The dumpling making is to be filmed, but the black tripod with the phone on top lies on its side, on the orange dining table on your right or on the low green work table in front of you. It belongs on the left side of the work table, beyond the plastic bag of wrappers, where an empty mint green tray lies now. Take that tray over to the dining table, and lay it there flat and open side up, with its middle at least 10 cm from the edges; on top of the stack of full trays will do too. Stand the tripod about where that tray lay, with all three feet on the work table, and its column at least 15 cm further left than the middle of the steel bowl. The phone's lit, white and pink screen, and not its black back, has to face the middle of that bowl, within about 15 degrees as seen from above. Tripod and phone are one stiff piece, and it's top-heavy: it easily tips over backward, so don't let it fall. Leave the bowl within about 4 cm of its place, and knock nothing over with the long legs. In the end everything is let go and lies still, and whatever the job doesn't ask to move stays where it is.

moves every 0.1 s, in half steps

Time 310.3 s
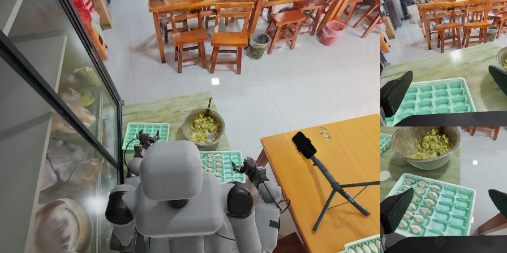C559 R565786360476559577596502529101e557743215 L429784416511529595599499488101e414775254

L498476515506500498500e497502511
L491412550520498497500e488510542
L482324588540494494500e477516585
L476248604555492490500e469514618
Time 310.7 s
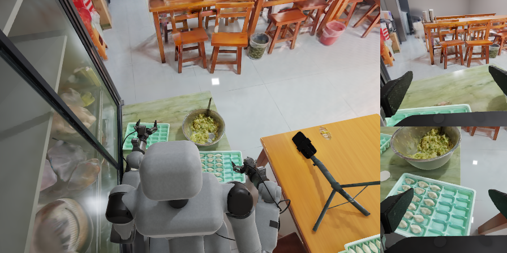C559 R565786360476559577596502529101e557743215 L426761428509511599600497491101e411776265

L473206594562494486500e464506638
L471192570564494483500e463494642
L469216539558494485500e466484631
L477272516546498488500e472480607
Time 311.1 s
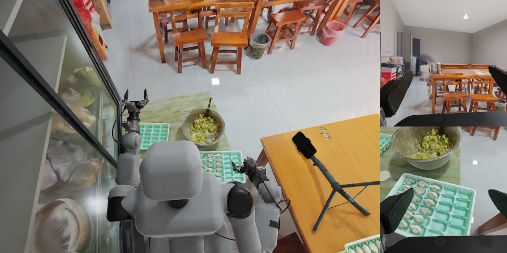C559 R565786360476559577596502529101e557743215 L420704439504469595599488492101e405776289

L485356504527498493500e483484567
L492442502510498497500e493492529
L500488500
hold
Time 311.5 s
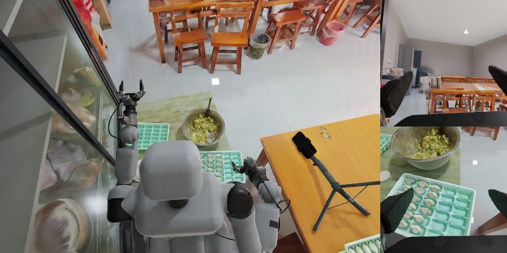C559 R565786360476559577596502529101e557743215 L418692439502461592599487492101e403774296

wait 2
R497500505e501502502
R491500515503502505500e500510506
R482498532509504510500e498520515
R470498549513504517500e498532523
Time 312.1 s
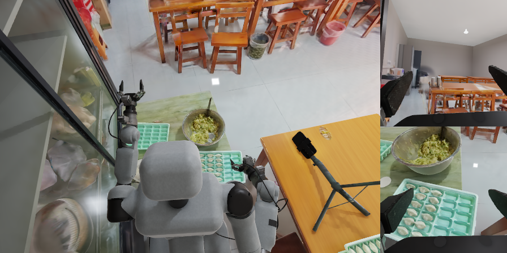C559 R562786364474555579596505527101e557746217 L418692439502461592599487492101e403774296

R459498565514506523500e499542533
R450496577515508527500e497550544
R437494589516508531500e497556552
R425492599517508535500e496560563
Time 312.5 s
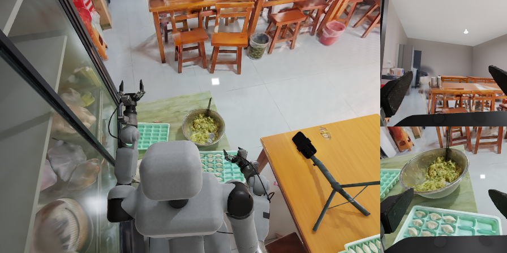C559 R552784380470540587595521523101e556756226 L418692439502461592599487492101e403774296

R412492606517508539500e496564571
R399492610513506540500e495564582
R385492611509504541500e494564593
R370490611507502542500e494560601
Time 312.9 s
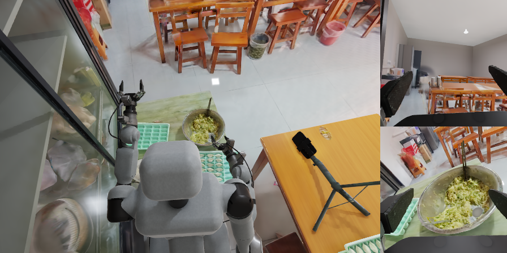C559 R532782402466523591587545520101e555768242 L418692439502461592599487492101e403774296

R352492605501500541500e494554609
R335496597495496536500e491548616
R323498588492492531500e491542622
R313506574486490526500e493532628
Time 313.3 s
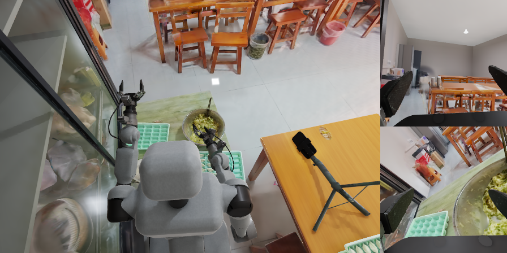C559 R500782421460518590572567519101e554777265 L418692439502461592599487492101e403774296

R306514558483488521500e493522630
R306522539481484513500e492512633
R315534522476484504500e491502631
R330546508476484494500e491494631
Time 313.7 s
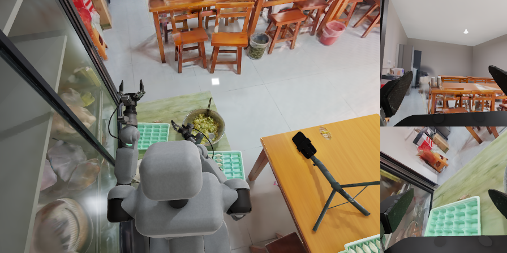C559 R464788428451528582565575513101e552779291 L418692439502461592599487492101e403774296

R348556495477484485500e493484628
R377568487478486479500e493476622
R406576481479490475500e493468616
R438582483482494470500e493462607
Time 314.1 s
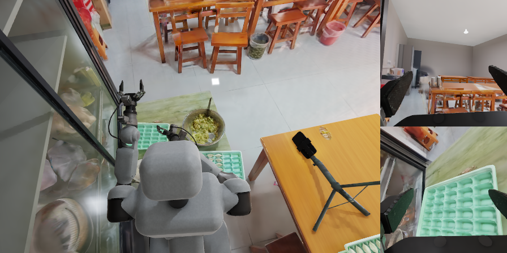C559 R442802425451549572574567506101e551774314 L418692439502461592599487492101e403774296

R466584488484494465500e493458599
R495580495488498462500e495456590
R518570504490502463500e495454582
R533562506493502467500e496456569
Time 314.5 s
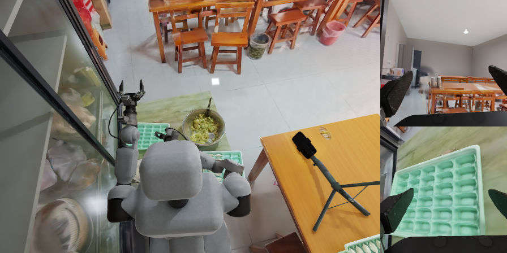C559 R442818423465566566588547500101e550766331 L418692439502461592599487492101e403774296

R545550513496504468500e497460559
R550542516497506472500e496464549
R546530517498506478500e496468540
R537520513499504482500e497476528
